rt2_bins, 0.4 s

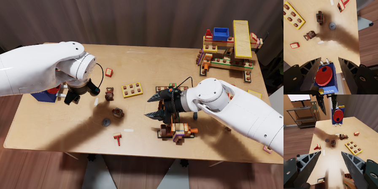R 406 -51 154, 7 79 -61, 99 -14 -6, 59. L 433 217 176, 8 23 -97, -94 34 0, 48. Camera 105 -46 829, 47 3 -88, 7 -100 0

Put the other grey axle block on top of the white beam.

0 134 167 106 115 126 109 69 127 127 127 127 129 128 99
